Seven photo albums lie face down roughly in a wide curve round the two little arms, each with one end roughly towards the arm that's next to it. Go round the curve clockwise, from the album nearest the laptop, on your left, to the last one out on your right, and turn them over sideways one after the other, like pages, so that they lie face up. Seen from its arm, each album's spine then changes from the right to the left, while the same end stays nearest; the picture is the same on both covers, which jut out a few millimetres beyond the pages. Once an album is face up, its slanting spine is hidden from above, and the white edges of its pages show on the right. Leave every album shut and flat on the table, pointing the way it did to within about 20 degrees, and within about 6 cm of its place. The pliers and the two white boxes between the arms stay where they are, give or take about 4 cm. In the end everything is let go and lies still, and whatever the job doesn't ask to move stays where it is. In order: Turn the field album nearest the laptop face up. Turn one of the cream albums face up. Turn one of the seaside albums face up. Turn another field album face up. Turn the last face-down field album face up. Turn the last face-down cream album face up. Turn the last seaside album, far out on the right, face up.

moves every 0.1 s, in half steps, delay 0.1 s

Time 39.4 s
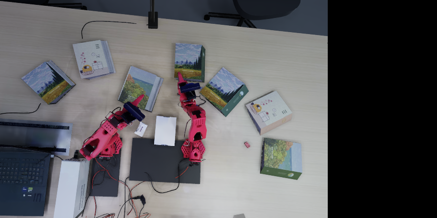C580 R530725333483527595510596475021 L485711292543575551459566437069

R520502496500506498500
R508502497500502498480
R502502498500500498480
R500500498500500498489
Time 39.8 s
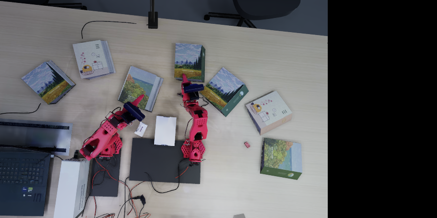C580 R534725333487526596509596475008 L485711292543575551459566437069

hold
hold
hold
hold
R500502496
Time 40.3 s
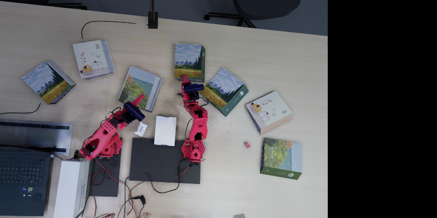C580 R534724333487526596509596475004 L485711292543575551459566437069

R500504498
R500504498
hold
hold
R492482497512492477497
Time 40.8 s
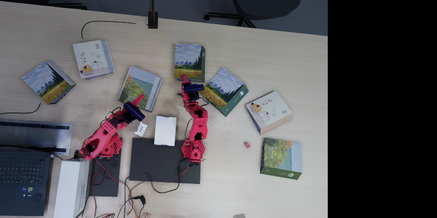C580 R534725333487526596510596475004 L485711292543575551459566437069

R486460497526484454497
R486456501525484440497
R491454509522484432497
R516468517518492424498
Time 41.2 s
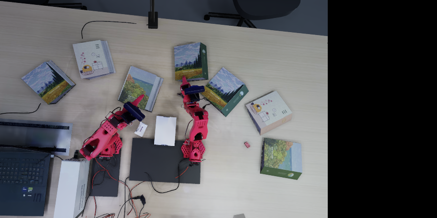C580 R533723331487525596547587484003 L485711292543575551459566437069

R538478521517498420498
R574468524515510416498
R606458523512518413498
R604462515506516409498
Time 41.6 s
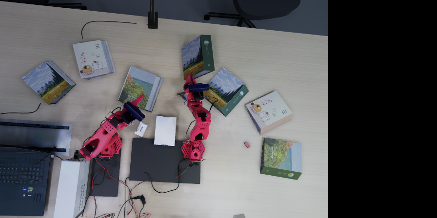C580 R542721333498526596589544490003 L485711292543575551459566437069

R589470510502510407499
R543480508500494408499
R511486509500484410499
R483494512501476414499
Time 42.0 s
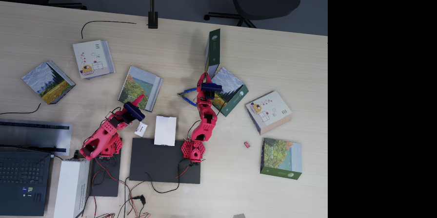C580 R557720334515527595597477491002 L485711292543575551459566437069

R473500510501474416499
R473502510501474422499
R475506510502476428499
R481506512502480436499
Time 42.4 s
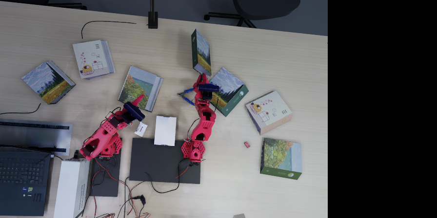C580 R555724334511525596566426512002 L485711292543575551459566437069

R483508510503482442499
R485506509505488469514
R487504509507494493505
R487516507488496503505
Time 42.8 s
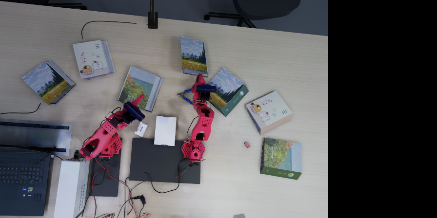C580 R553728334508525597536409520006 L485711292543575551459566437069

R486526505470496505500
R486518505464496503507
R488510505464496503507
R489500491478498504500
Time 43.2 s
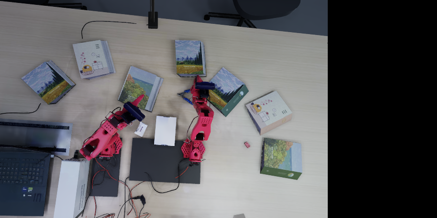C580 R552735333507549587538418543011 L485711292543575551459566437069

R490496477490498503500
R491492463492498503500
R490488459492498503500
R490472475497516530494
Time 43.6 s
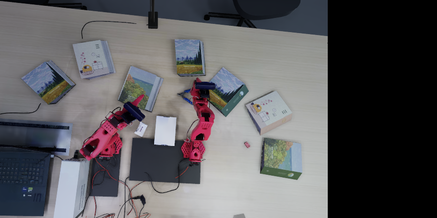C580 R551734327506556582538422550014 L485711292543575551459566437069

R487456491499536556494
R491454515504546568494
R496468528502550572500
R500474542506552570495
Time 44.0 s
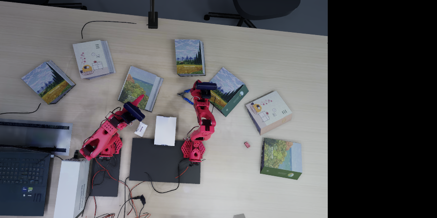C580 R550728325505561579577447535004 L485711292543575551459566437069

R500482546506552570500
R500496542508548566500
R499506536509546561500
R498526526507542558500
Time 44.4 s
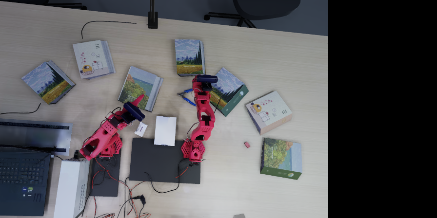C580 R550727333506562578600492499000 L485711292543575551459566437069

R500534524509540553500
R501496514508540551514
R505450506508540551507
R505454506507524530505
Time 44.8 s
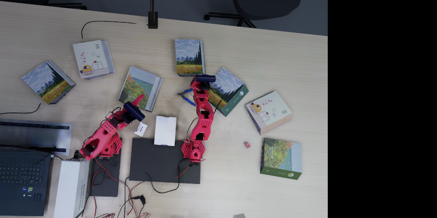C580 R550731335506563578590531468005 L485711292543575551459566437069

R501480506507506507500
R498494504
R498494504
R499492506
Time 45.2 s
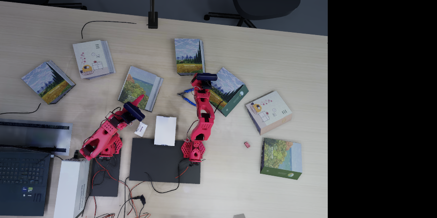C580 R550727335506561579585538464005 L485711292543575551459566437069

R499490506
R498494504
R498496502
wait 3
R502486504500516522500
R506472505502532542500
R516470517506542552496
R522478526507548558500
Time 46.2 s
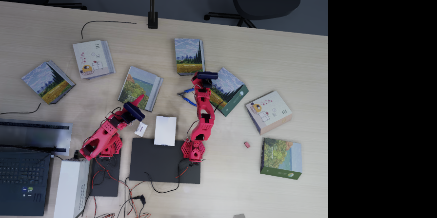C580 R550723337506561579568555452003 L485711292543575551459566437069

R521496528507546556500
R514518525504540550500
R508542519502534546500
R506556518504530542500
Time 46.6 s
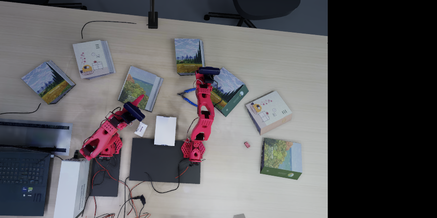C580 R553723343508560580523577440000 L485711292543575551459566437069

R508516505502518522514
R507472493496506504507
R505478492494502501505
R506492497
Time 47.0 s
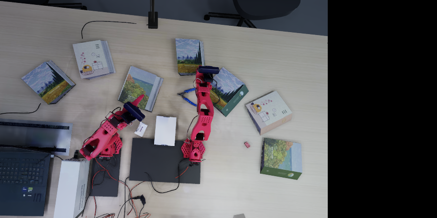C580 R554724344508559580506580441007 L485711292543575551459566437069

R504504496
R504502496
R504504496
R504506496
R502504498
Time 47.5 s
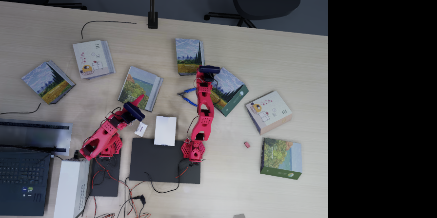C580 R554723344509559580506580441005 L485711292543575551459566437069

hold
hold
hold
R503490490500500500508
R504478482498500498508
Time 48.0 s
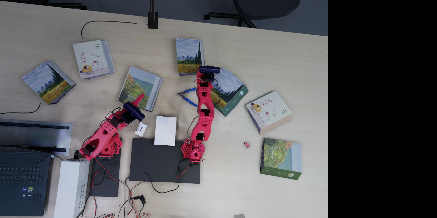C580 R554723344509560580506579440006 L485711292543575551459566437069

R503486448498502500515
R499504414498502500511
R496524386496502500518
R493526378496504500513
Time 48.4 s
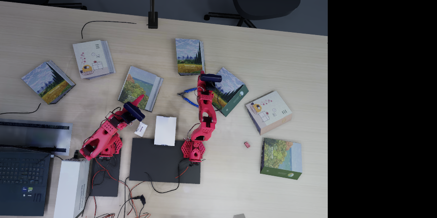C580 R555722331510561579504579438023 L485711292543575551459566437069

R494530386496504500516
R495532398496504500510
R501526440498504500506
R506524473500504500500
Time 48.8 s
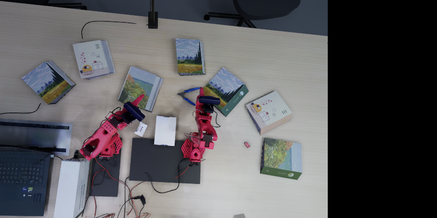C580 R554727309512563577501577437040 L485711292543575551459566437069

R511518491502506498500
R513520493498506498500
R508508497
hold
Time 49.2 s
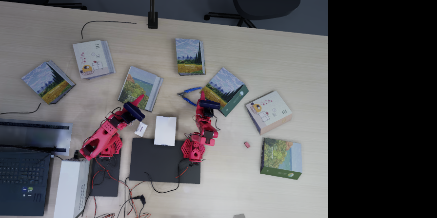C580 R556731307515562577498578437041 L485711292543575551459566437069

hold
hold
hold
R511514509502504500478
R523528516502510500478
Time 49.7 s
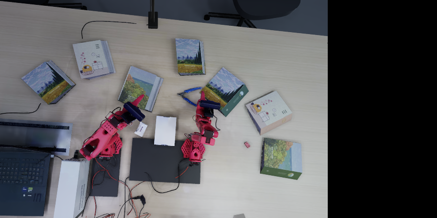C580 R556732307515563576498577437038 L485711292543575551459566437069

R522518518502508500485
R515508511498506500500
R511504507496504502492
R508502505496504502492
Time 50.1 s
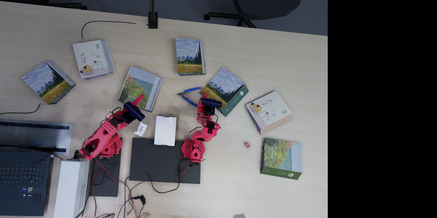C580 R560733311519559578496580440018 L485711292543575551459566437069

R506498503496502502483
R506494503498502500487
R506496503500502500494
R504500502498502502495
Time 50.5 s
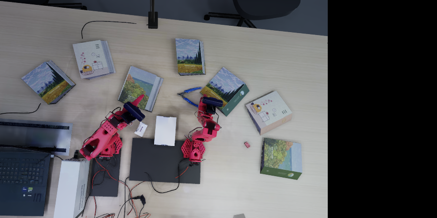C580 R561733311520561576495579438007 L485711292543575551459566437069

R506486499514522525495
R508472497528540548495
R510466497532540547495
R508464497533532537500
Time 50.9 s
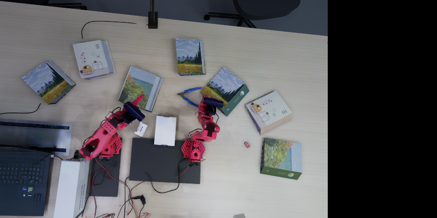C580 R562730311521558579469580449004 L485711292543575551459566437069

R504480500517512513515
R502498500501496490515
R510502499509490467517
R522502496520492452508
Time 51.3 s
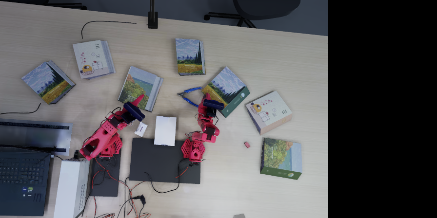C580 R562727310523550583463584460016 L485711292543575551459566437069

R527506492522496450500
R525510490518498448500
R519506490509502469500
R515500493505506492500
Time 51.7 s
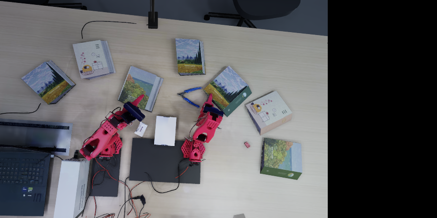C580 R567729308534530589495595470022 L485711292543575551459566437069

R510496497504504500479
R504500500502502500479
R500498502502500500488
hold
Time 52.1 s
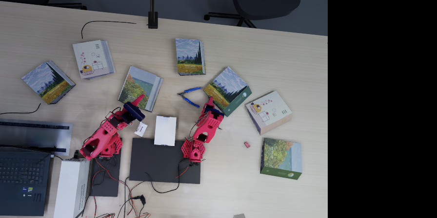C580 R569728308537527589496596473004 L485711292543575551459566437069

hold
hold
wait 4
R494480499498492474497
R490458499496486448497
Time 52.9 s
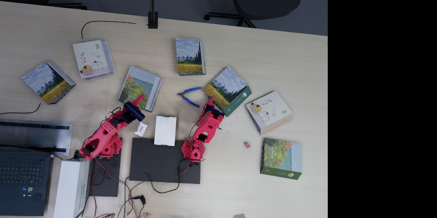C580 R569728307537527589499596471004 L485711292543575551459566437069

R488454499490482435497
R490460497484484429498
R515472483475496426499
R538478471471508422499
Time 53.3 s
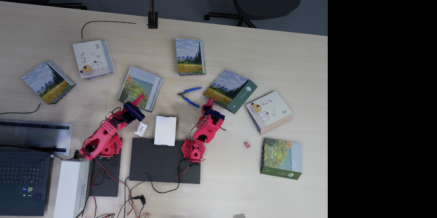C580 R567724305537525590544580460002 L485711292543575551459566437069

R562456454467522425499
R545456466480518452499
R556444457475524446499
R547452462480520456499
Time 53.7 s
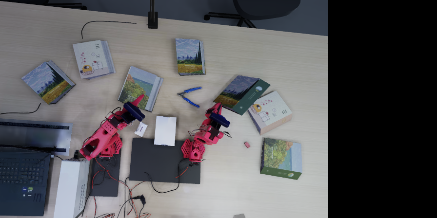C580 R576719298553526581566547441002 L485711292543575551459566437069

R554460451463522441499
R561470437443526425499
R537478461435506423499
R506484495436484433499
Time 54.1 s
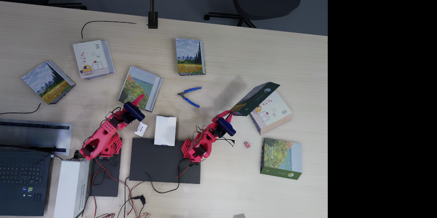C580 R586716288572526565568495427002 L485711292543575551459566437069

R485494517436468437499
R478498526442462439499
R478506524447464444499
R484508519451468448499
